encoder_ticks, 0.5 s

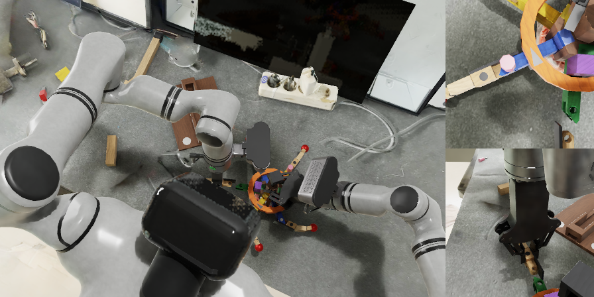R joints 37 90 -128 -73 104 57 -80, 298 -22 104, -5 71 -71, 100 8 0, 26. L joints -59 -96 144 93 -63 -80 -18, 255 100 63, 0 1 -100, -91 -42 0, 15. Camera 2 -65 1013, 32 19 -93, 51 -86 0
2469,3070,595,1215,3229,2693,1137,26,1377,955,3684,3107,1331,1133,1838,15

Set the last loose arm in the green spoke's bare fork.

2469,3070,595,1215,3229,2693,1137,0,1368,945,3685,3089,1330,1136,1852,0
